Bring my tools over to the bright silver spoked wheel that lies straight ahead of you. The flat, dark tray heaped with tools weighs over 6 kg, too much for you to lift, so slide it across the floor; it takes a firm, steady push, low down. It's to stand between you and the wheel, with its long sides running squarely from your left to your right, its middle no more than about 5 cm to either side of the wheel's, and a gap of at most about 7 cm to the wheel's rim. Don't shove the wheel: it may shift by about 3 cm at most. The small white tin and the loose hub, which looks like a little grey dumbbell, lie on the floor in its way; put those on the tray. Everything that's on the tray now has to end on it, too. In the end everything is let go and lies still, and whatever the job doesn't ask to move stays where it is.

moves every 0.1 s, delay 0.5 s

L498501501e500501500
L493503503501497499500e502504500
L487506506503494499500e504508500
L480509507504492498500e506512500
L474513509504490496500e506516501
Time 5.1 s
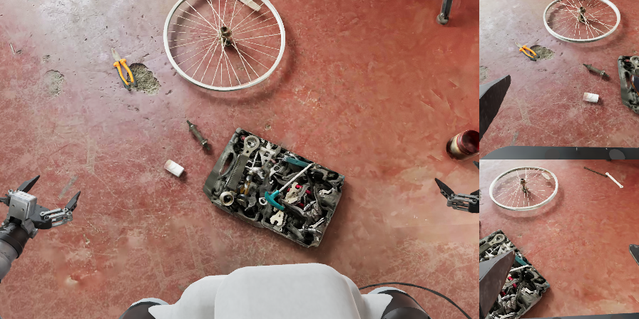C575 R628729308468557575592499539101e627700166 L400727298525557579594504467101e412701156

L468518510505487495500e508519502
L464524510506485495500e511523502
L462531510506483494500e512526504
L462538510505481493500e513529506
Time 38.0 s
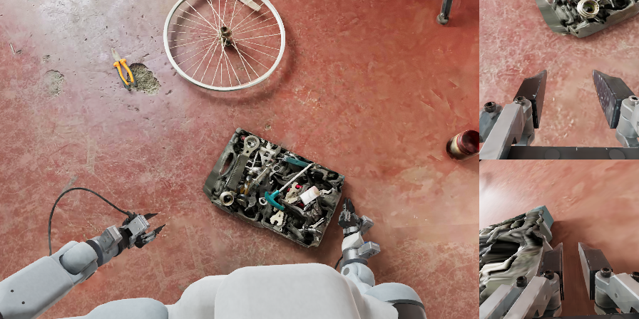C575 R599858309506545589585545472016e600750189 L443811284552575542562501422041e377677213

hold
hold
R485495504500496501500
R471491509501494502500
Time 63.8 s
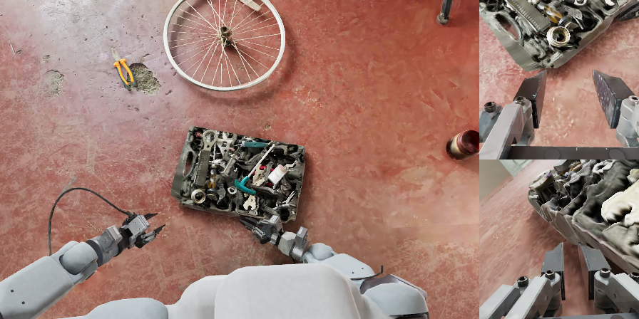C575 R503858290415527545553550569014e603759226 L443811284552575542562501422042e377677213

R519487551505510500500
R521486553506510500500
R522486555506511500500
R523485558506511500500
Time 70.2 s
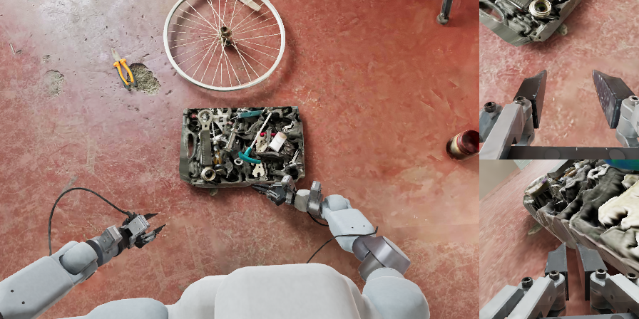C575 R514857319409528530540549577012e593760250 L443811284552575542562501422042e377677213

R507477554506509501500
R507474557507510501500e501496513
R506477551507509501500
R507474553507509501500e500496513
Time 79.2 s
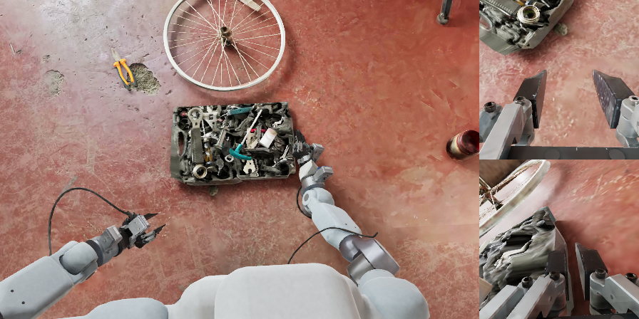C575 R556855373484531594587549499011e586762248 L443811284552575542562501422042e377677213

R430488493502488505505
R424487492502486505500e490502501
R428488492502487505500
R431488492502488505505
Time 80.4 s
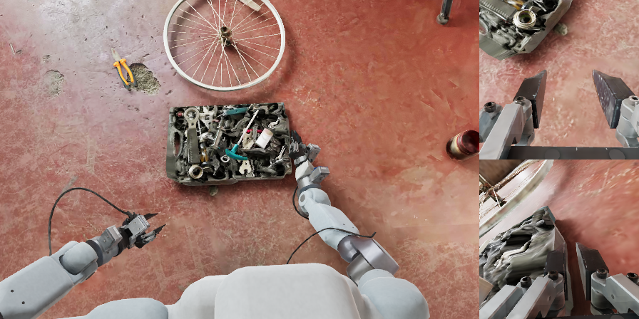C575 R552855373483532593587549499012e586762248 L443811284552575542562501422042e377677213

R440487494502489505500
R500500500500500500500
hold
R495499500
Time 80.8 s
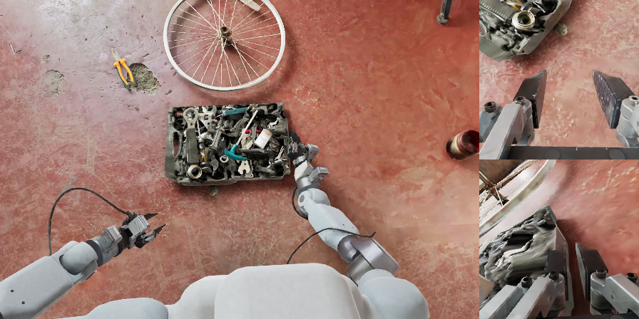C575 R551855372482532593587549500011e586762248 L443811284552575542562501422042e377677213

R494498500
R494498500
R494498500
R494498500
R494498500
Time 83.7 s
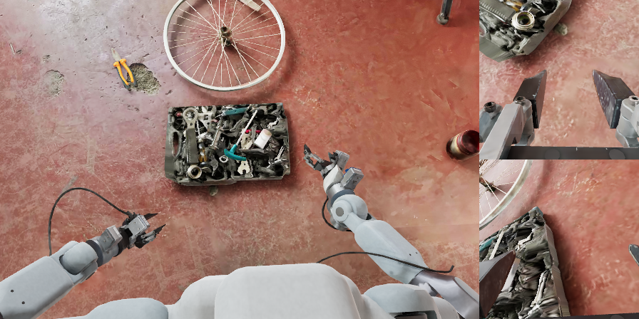C575 R567829349483559579588546485101e628743224 L443811284552575542562501422042e377677213

hold
hold
hold
hold
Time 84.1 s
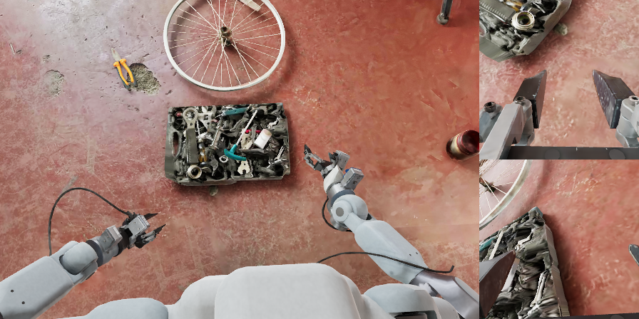C575 R568829349483559579588546485101e628743224 L443811284552575542562501422042e377677213

hold
hold
hold
hold
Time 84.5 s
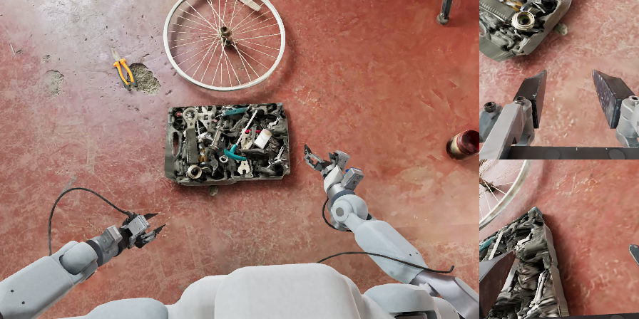C575 R568829349483559579588546485101e628743224 L443811284552575542562501422042e377677213

done
